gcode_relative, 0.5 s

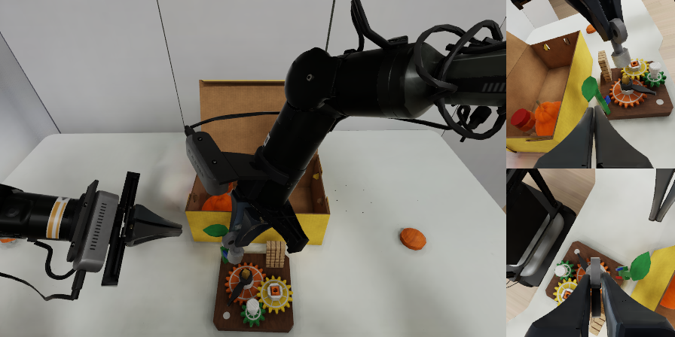R 228 6 165, -22 44 -87, 89 46 0, 10. L 256 113 139, 14 -90 -42, -96 -1 -30, 0. Camera 15 -16 491, 73 1 -68, -1 -100 -2

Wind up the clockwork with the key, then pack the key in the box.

T1 G91 G1 X-5.2 Y-1.7 Z-22.6 A-8.3 B-6.5 C23.2 S0.0
T2 G91 G1 X0.4 Y-0.4 Z0.5
